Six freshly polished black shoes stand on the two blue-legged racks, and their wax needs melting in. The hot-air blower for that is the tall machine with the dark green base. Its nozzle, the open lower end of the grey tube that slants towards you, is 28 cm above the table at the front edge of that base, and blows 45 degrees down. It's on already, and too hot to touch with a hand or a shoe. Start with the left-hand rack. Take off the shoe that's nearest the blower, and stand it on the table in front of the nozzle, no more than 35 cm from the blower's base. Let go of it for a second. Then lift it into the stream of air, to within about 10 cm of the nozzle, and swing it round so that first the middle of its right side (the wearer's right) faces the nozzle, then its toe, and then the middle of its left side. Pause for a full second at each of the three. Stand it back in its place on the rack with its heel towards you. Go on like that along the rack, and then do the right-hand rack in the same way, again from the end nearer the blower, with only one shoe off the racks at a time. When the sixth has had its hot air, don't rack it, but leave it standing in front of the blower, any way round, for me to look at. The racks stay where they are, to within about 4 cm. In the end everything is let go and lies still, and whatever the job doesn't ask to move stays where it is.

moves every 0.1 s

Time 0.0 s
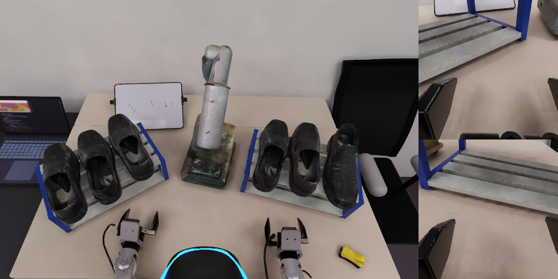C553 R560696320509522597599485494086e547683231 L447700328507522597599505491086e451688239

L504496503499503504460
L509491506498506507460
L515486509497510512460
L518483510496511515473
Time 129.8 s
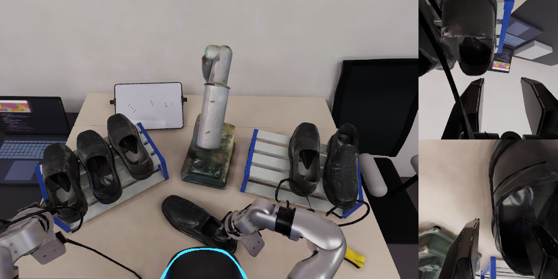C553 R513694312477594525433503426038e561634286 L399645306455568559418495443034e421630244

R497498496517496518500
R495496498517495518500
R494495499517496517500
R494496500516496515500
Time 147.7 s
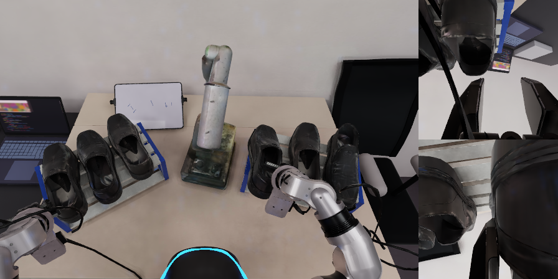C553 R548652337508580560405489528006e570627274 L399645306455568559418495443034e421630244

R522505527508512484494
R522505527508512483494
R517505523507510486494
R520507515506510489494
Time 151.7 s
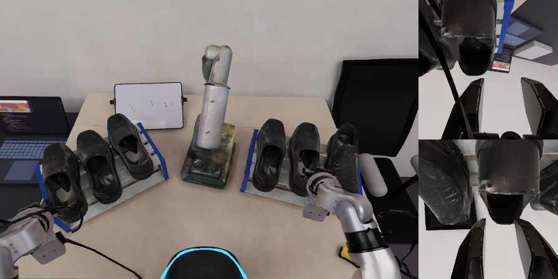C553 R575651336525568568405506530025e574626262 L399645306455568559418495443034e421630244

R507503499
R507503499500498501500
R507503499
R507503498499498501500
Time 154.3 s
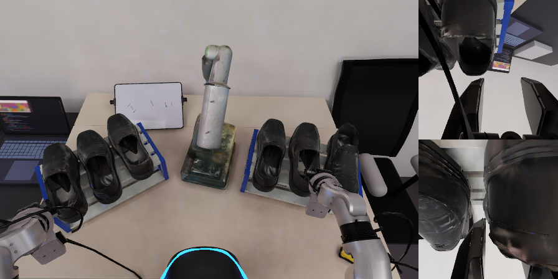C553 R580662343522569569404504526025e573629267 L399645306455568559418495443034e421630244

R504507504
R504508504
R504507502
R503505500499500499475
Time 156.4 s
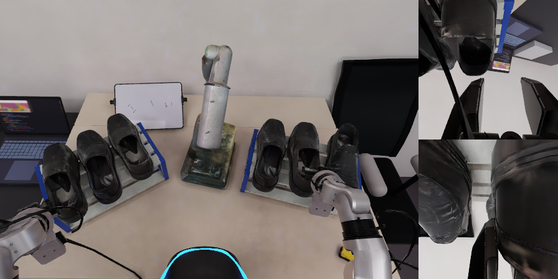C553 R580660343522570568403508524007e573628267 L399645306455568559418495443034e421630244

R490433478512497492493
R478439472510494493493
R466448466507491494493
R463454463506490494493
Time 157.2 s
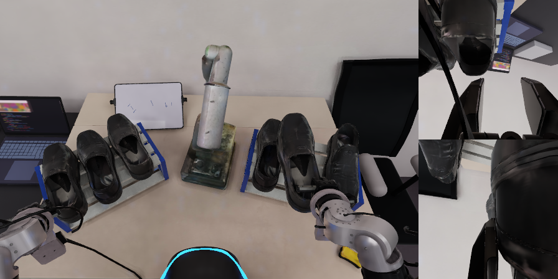C553 R563632320519559579403523506007e574622252 L399645306455568559418495443034e421630244

R478491481502492496493
R476493477501490495493
R472493472500488493493
R470496470498486493493
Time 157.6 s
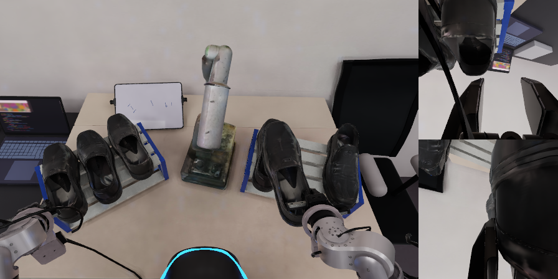C553 R555631312513559580405531493007e573622248 L399645306455568559418495443034e421630244

R473499468497487492493
R478501470497489493493
R475504471497487495493
R473506472497486497493
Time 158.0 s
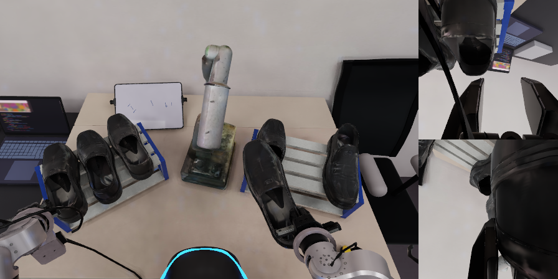C553 R546632301506561579411538476007e573621245 L399645306455568559418495443034e421630244

R476506476496487498493
R473513483493486501493
R471519489492486503493
R475518494493489503493
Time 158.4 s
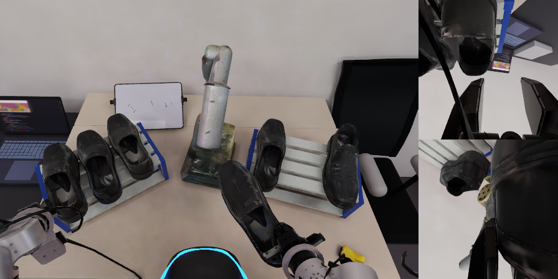C553 R536637294491568573418536456007e573622244 L399645306455568559418495443034e421630244

R478521506493493504493
R481522518494496505493
R479525524494495507493
R487516518496498505493
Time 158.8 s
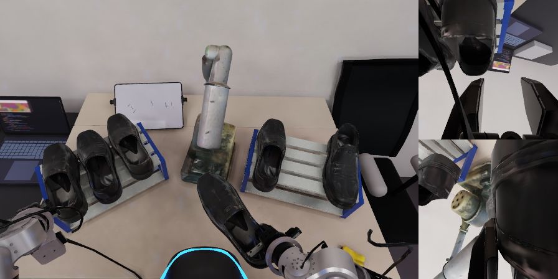C553 R528645296482574565422529445007e573621250 L399645306455568559418495443034e421630244

R488516519498499505493
R484520520497497507493
R480526523496495507493
R487515519499497506493
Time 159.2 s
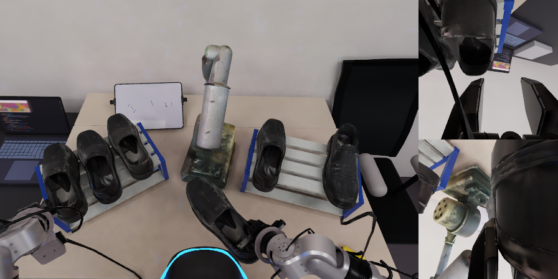C553 R523654301474577558424521438007e573622257 L399645306455568559418495443034e421630244

R487515518500497506493
R486520519500496507493
R480527520499493508493
R486516516501496506493
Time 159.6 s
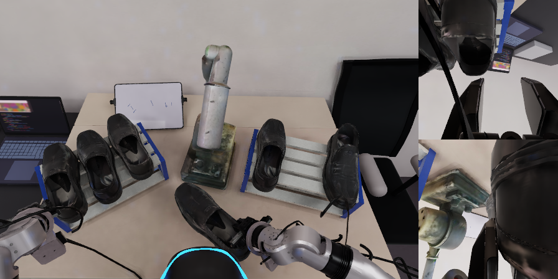C553 R517664305465579550428512431007e573626263 L399645306455568559418495443034e421630244

R487515515503496506493
R485520513502495507493
R480529512501493509493
R485516511503495507493
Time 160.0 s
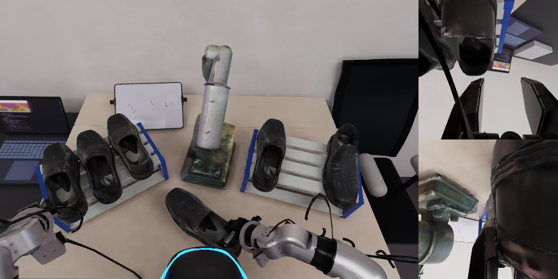C553 R511675307454577544434504425007e573632269 L399645306455568559418495443034e421630244

R488516509505497506493
R488521506505497506493
R486527503504496507493
R489523503506497506493
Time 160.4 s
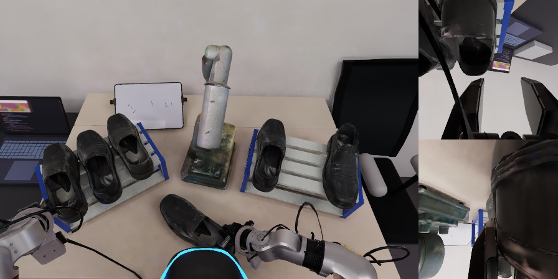C553 R508685307449574543436500423007e573640271 L399645306455568559418495443034e421630244

R493517505508500505493
R496514506508501504493
R496510505507501504493
R496507505506500503493e500515497
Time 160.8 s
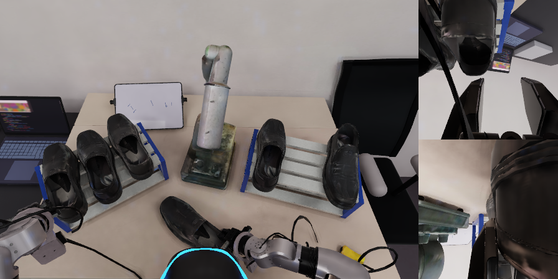C553 R508692307447571546435501424007e573645270 L399645306455568559418495443034e421630244

R496504504505500502493e499512498
R496501505504499502493
R496499506505499502493
R496501504503500502493
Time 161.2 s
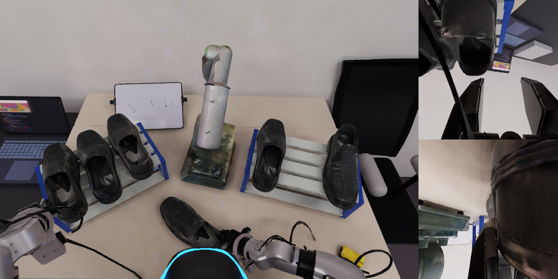C553 R508695307447570548435502424007e573649269 L399645306455568559418495443034e421630244

R496503502503500502493
R497503501
R498502501
hold
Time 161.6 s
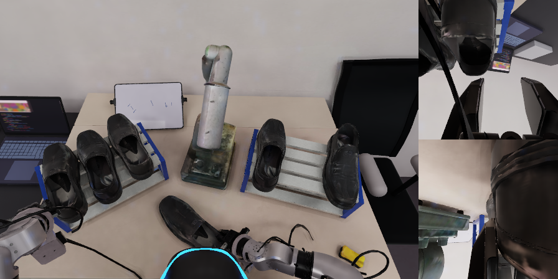C553 R507696308446568549435503424007e573651269 L399645306455568559418495443034e421630244

hold
hold
R500496499500499500532
R501493498500499500532
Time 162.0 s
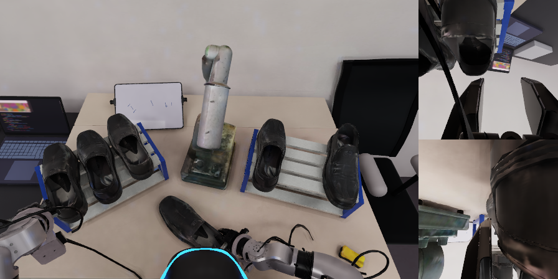C553 R507696308446568550435504424024e573651269 L399645306455568559418495443034e421630244

R502491497500499500524
R501491495499499501505
R501491495
R501490496
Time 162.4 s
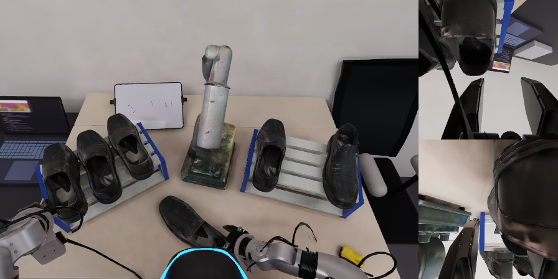C553 R508694308446568549435504424038e574648268 L399645306455568559418495443034e421630244

R500492497
R499495498
R498498498
R499498498
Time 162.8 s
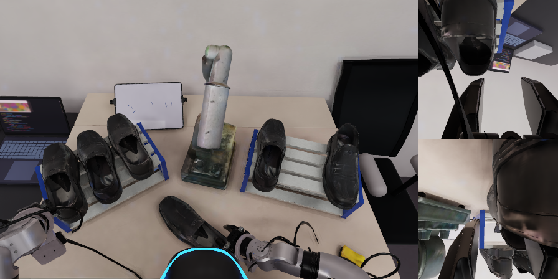C553 R508692307446568549435503424038e574647268 L399645306455568559418495443034e421630244

R499498499
hold
hold
hold
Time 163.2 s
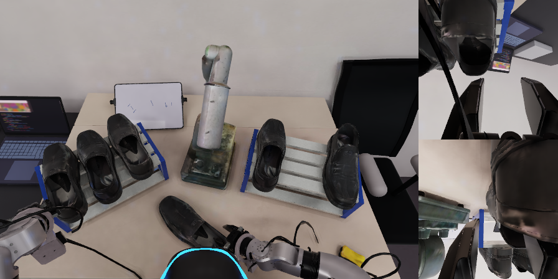C553 R508692307445568549435503424038e574647268 L399645306455568559418495443034e421630244

hold
R499504498
R499507496
R499509496
R500507498
R498506500
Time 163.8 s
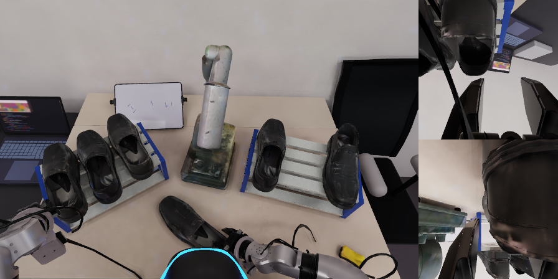C553 R507694305444568548436501423038e574648268 L399645306455568559418495443034e421630244

R498507503
R498509504
R500508503
R501505502501501498461
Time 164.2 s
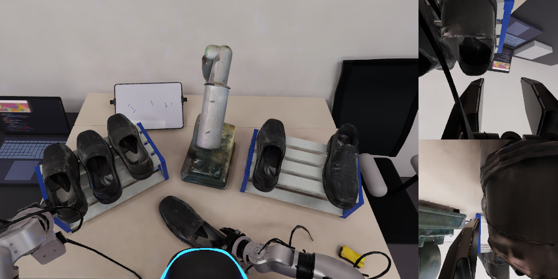C553 R506696306444568548436501424031e573650269 L399645306455568559418495443034e421630244

R502503501501501498461
R501503500500500499476
R499502497499499500493
R499503497499499500493
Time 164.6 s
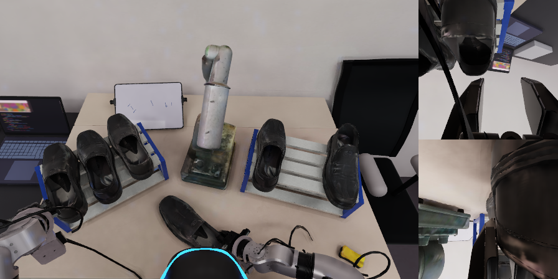C553 R507696307446568550434504425007e573651269 L399645306455568559418495443034e421630244

R499502497499499500493
R499502497
R499502498
R499502498
R499502498
R499502498
R499502498
R499502498
R499502498
R499488500500498499493
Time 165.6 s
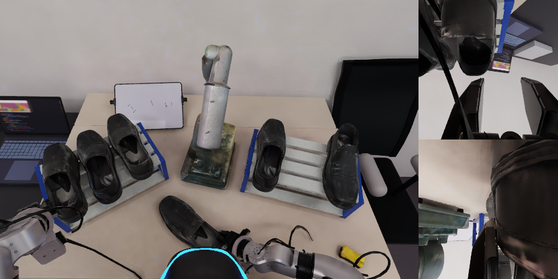C553 R507696307446568550434504425007e573651269 L399645306455568559418495443034e421630244

R499474502501497498493
R501460509505493494493
R500450519510490493493
R504448523512489489493
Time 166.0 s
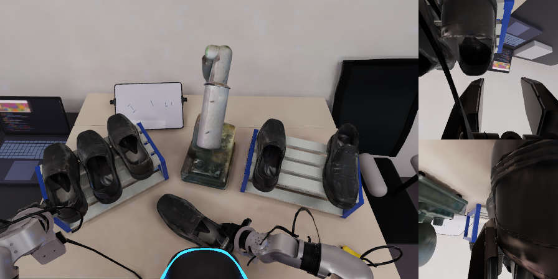C553 R508684310448571548445515418007e573641271 L399645306455568559418495443034e421630244

R508450523511490486493
R512447525512494484493
R514443527513496483493
R512443524513498485493
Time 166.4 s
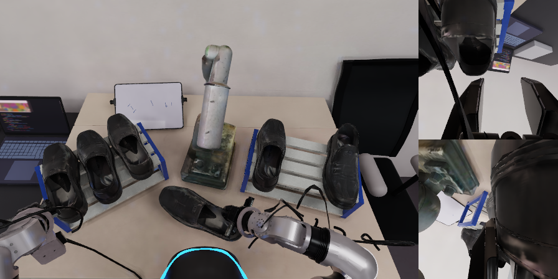C553 R511667316457575551462536415007e570631275 L399645306455568559418495443034e421630244

R509444521512498487493
R503449519512499491493
R498451520513500493493
R498466516510502497493
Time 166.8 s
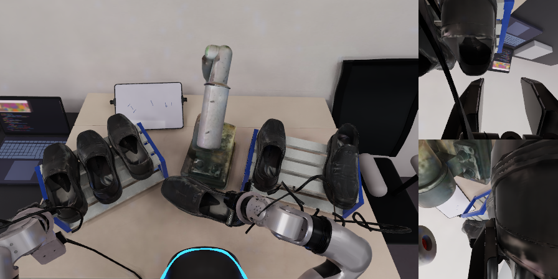C553 R511653319464575556473548417007e565624279 L399645306455568559418495443034e421630244

R499479512507503500493
R503488510505504502493
R500487509506502503493
R499487509506502504493
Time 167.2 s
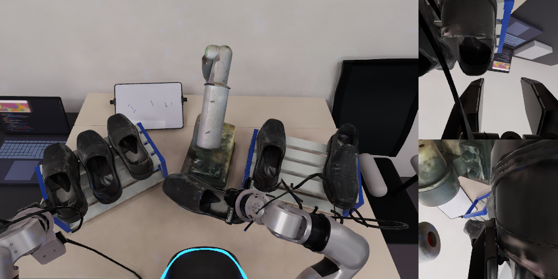C553 R511653320466576556472549417007e564623280 L399645306455568559418495443034e421630244

R499487509506502503493
R499488508505502503493
R499492505503501502493
R499496502
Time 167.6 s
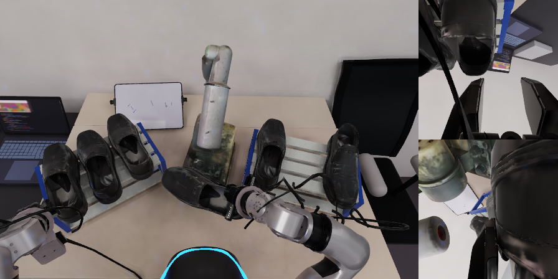C553 R511650322465572560470552420007e564623279 L399645306455568559418495443034e421630244

R499497501
hold
hold
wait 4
R508506499497502504493
